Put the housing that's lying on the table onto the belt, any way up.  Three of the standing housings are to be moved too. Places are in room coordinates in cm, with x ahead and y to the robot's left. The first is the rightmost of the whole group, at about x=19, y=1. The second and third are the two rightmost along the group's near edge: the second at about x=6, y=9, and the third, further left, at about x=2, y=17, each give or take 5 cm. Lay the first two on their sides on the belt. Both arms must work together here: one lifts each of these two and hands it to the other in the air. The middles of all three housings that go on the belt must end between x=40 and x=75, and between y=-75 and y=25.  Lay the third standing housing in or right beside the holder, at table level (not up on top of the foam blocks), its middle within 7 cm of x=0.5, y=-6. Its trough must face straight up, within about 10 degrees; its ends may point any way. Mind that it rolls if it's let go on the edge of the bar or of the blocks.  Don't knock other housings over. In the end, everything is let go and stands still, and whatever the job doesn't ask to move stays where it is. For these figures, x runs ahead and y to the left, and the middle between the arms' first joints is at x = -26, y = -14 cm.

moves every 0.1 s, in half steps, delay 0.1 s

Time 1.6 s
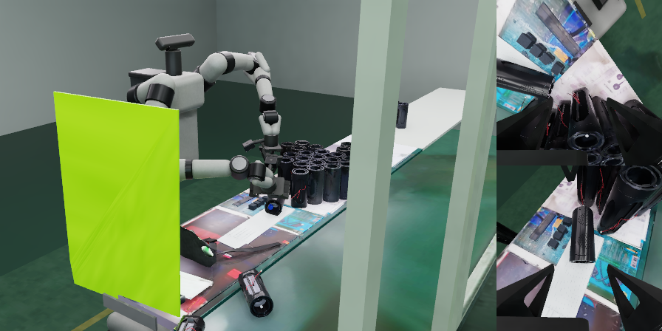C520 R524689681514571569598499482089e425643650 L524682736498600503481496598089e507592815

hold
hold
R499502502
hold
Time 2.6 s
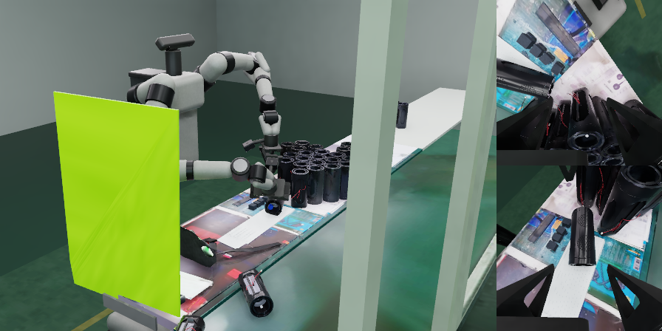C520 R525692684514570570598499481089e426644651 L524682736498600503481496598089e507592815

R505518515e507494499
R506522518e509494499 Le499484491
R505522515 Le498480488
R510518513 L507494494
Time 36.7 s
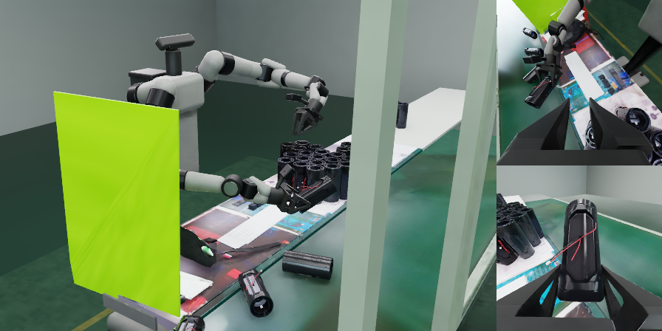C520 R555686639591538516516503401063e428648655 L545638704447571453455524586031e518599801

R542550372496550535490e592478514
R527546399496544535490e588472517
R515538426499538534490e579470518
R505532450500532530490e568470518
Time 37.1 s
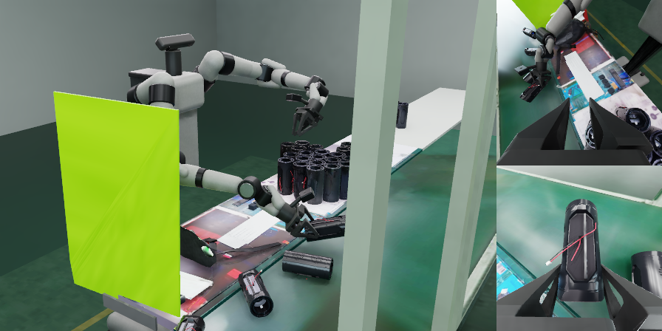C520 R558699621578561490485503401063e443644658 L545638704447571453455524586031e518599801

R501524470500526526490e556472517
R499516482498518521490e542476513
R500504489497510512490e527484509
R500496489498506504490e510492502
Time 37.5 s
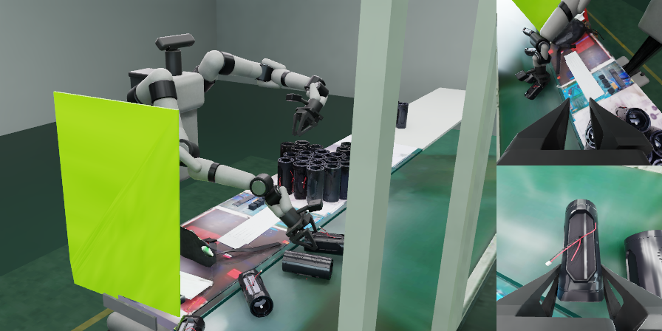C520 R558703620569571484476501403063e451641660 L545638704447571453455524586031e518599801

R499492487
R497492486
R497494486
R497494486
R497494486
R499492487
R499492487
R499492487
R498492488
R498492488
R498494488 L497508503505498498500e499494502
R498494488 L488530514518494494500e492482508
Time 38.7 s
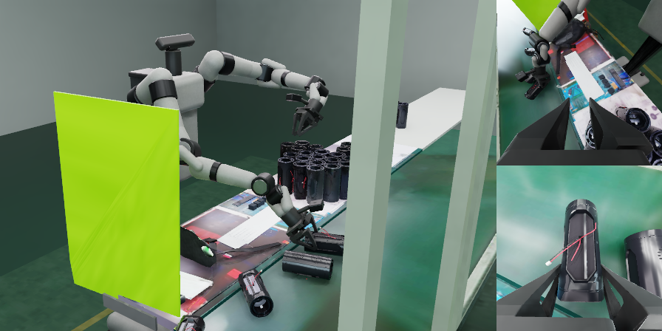C520 R558703619569571483475501403063e451640660 L545639704447571453454523586031e518598802

R498494488 L477562529532490490500e485468515
R498494488 L471584549542484483500e477456523
R498494488 L476592574547478474500e468446530
R498494490 L480586596549474466500e459440535
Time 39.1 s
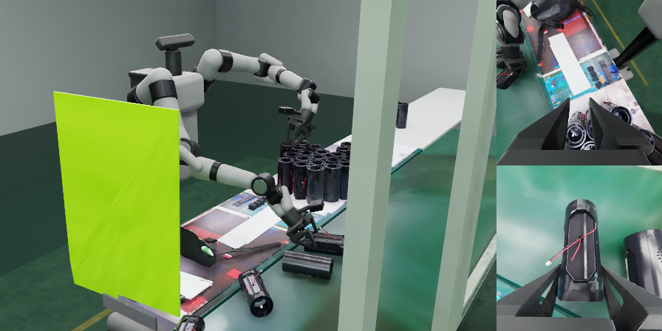C520 R558703619568571483475501403063e451640660 L539656715458586472447502585031e514591806

R499496493 L485574609545474460500e452440537
R500498496 L489554610537476457500e448444537
R500498496 L493534601529478460500e447454534
R498498495 L494514582520482463500e451462529
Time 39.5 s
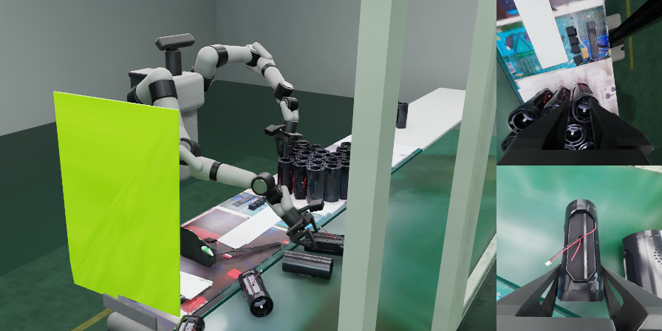C520 R558703618568571482474501403063e452640660 L535670737485599495433494574031e505582812

R500498496 L496502557513486469500e460472524
R500498496 L498496532506492481500e474484515
R500498496 L503496508500498489500e489492506
L504496500
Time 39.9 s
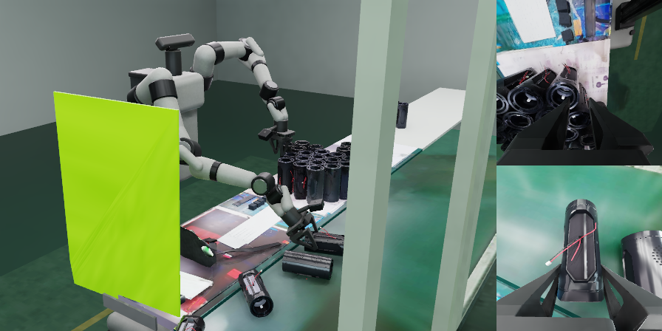C520 R558702618568571482474501403063e452640660 L534671746499600501427499569031e499577816

L503498497
L504498495
L504498495
L504498495
L503498497
L503498497
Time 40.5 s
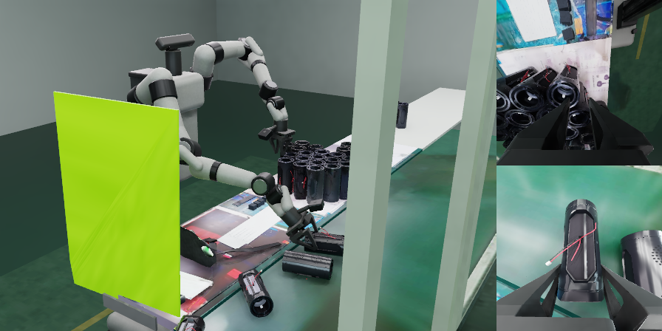C520 R558702618568571482474501403063e452640660 L534671746500600500427499569031e499577816

L502498496
L502498496
L502498496
hold
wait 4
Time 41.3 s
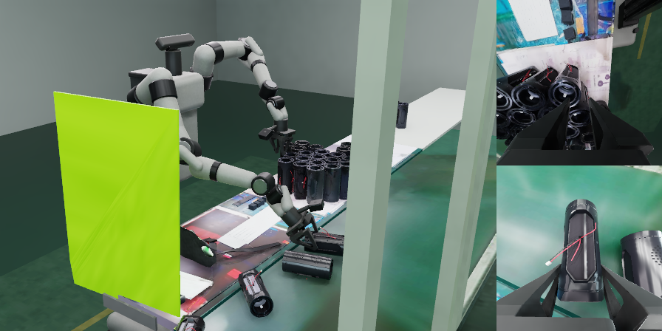C520 R558702618568571482474500403063e452640660 L534670745501600500427500569031e499577816

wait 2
R500506500 L502512501
R500514500 L504524500
R501518503 L506532500
R504510506 L503526503
R506508507 L500524504
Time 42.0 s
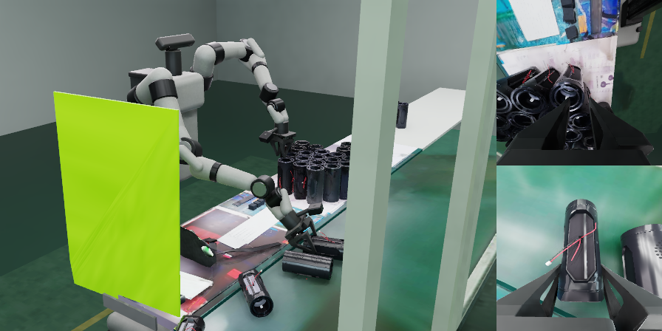C520 R557705617567572481473500404063e452640661 L535674745501600500428501569031e501579815

R507508505 L503528503
R504512506 L502534505
R505504504501498498521 L499522502501498503468
R504502506500498500521 L499508502501500503468
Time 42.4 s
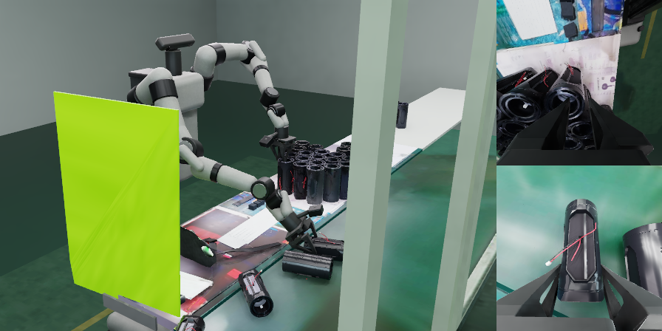C520 R558706617568571481474500403071e453639661 L535678745501600500428501569016e502581814

R502502505500498500519 L501502503500500500482
R500506506 L501502503500498500487
R496510505 L502502501500500500487
R496510505 L502502501500500500487
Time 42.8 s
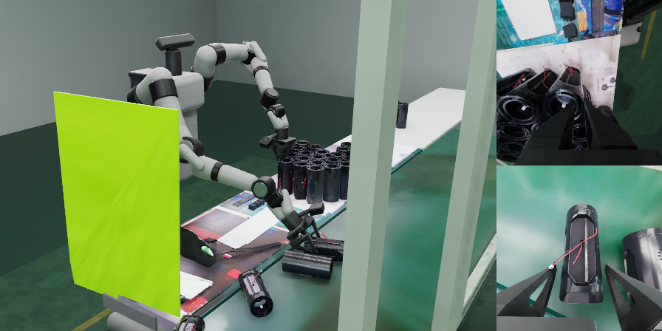C520 R558704618569570482474500403082e451640660 L535678745501600500428501569014e501580814

R496510505
R483494510 L498480499
R469478513 L494458498
R447456513 L489428489495496507490
R427454509 L491408479490494513490e469458507
R433464509 L497422471485492522490e480468502
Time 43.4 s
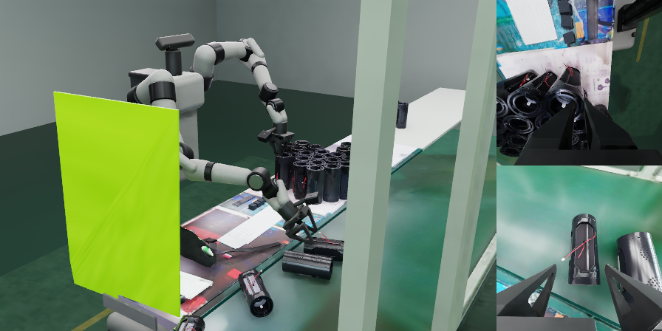C520 R551692620570569482475500403082e441643656 L532666742493600495426499567014e499577815

R449478509 L500442468482490527490
R456482512 L499460467481488531490
R459476511 L491464468481488531490
R458472507e464522503 L493462469481488531490
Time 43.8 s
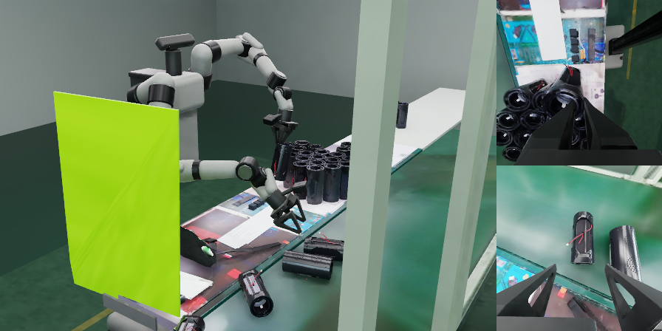C520 R544687622569570482475500403082e433646654 L531658736477596482422493562014e498574815

R458476507e466526508 L494460467480490533490
R462478514 L495458465478490532490
R463480517 L493460465478490532490
R461474510 L490460466478490532490
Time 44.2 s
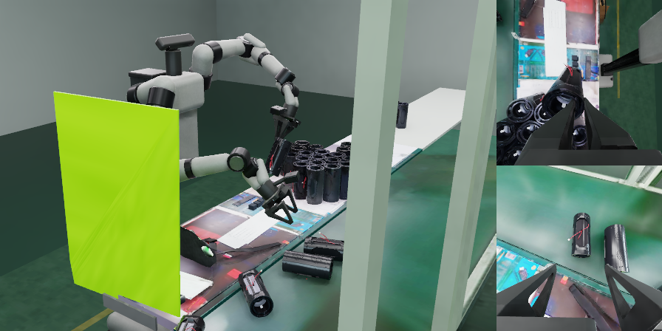C520 R538680623569570482475500403082e427649654 L530651730459585466419484557014e499575815

R461474510e478524512 L493458465479490530490
R469484511e486528518 L494468474484492524490
R479494513 L498474480488496519490
R490502518 L498484488494498510490
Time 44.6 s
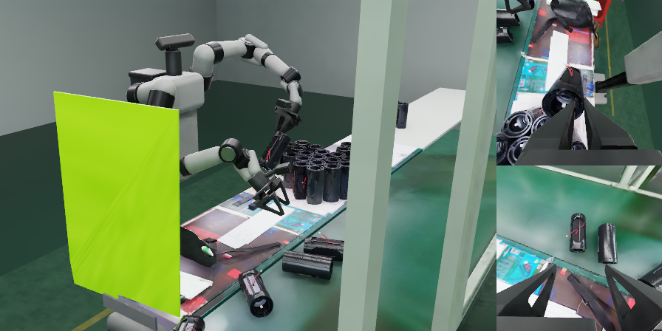C520 R532674624568570481474499403082e424651655 L529645725448572454419476553014e501576814

R494502508 L500490494
R497506507 L499494497
R497508507 L501494498
R497508507 L499494497
R497508507 L499494497
R497508507 L499494497
R497508507 L499494497
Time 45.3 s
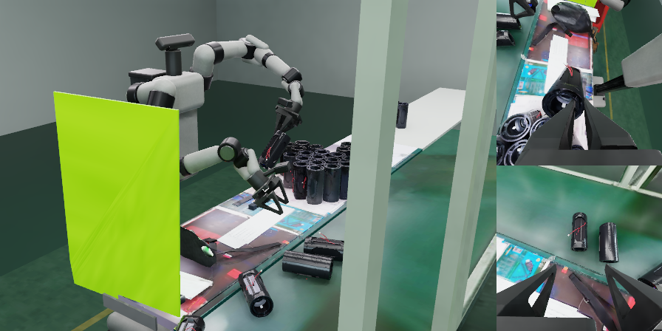C520 R531674624568570481474499403082e424652655 L529645724448572454419476553014e501576814

R497506507 L499494497
R500502504 L499496497
R501500503 L501496498
L501496498
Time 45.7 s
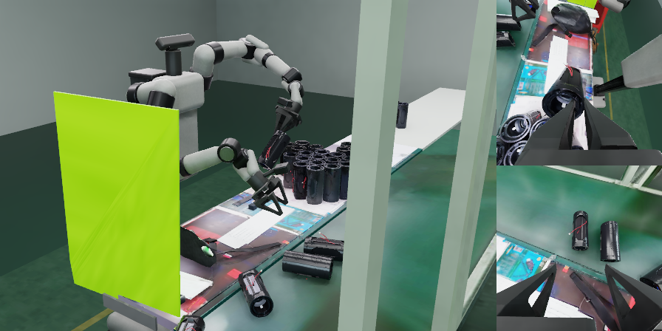C520 R531675624568571481474499403082e423652655 L529644724448571453419476554014e501576814

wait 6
R501502503e497502501
R506502507500498496500e495502502
R513504516499494491500e489502500
R521508528498488488500e484502498
R522512535497486486500e479500498
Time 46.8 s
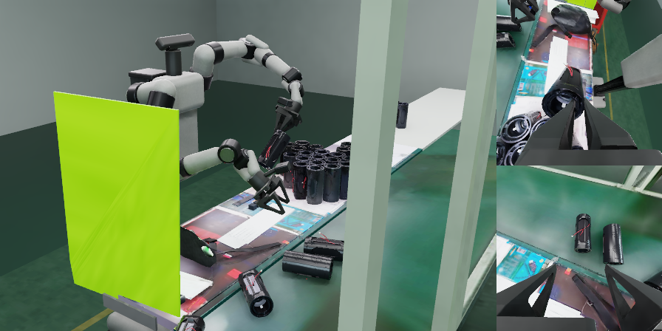C520 R535675629574566486480502402082e421652655 L529644724448571453419476554014e501576814

R523510540495484481500e476500496
R522512550496478479500e471500497
R520516562498474480500e469498496
R516514572498472478500e469496496
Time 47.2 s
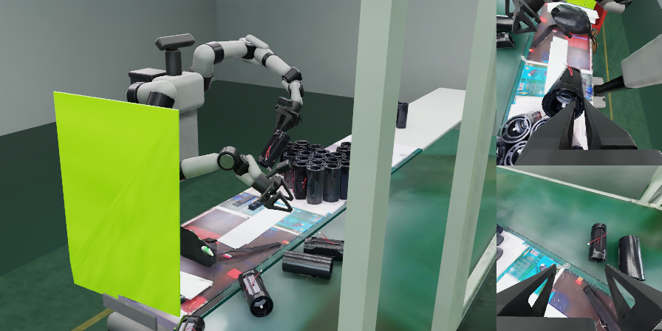C520 R540677640584554498495503400082e417652655 L529644724448571453419476554014e501576814

R509512582499470476500e467496495
R499512591499468476500e465494496
R489512599501466477500e463494495
R478510606504464476500e463492495
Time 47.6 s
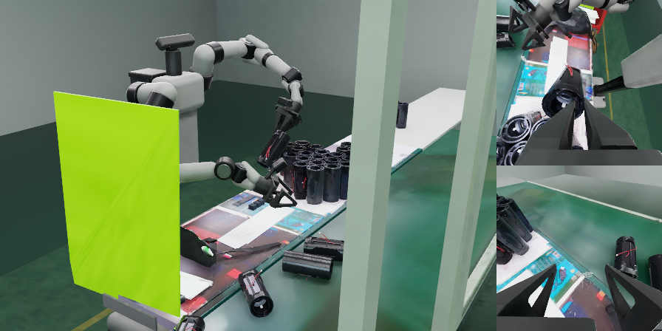C520 R541679657590540515516503401082e411651654 L529644724448571453419476554014e501576814

R469508606504464474500e463490495
R458506606505464476500e465490496
R448502604507466477500e467490497
R441496601507466477500e467488497
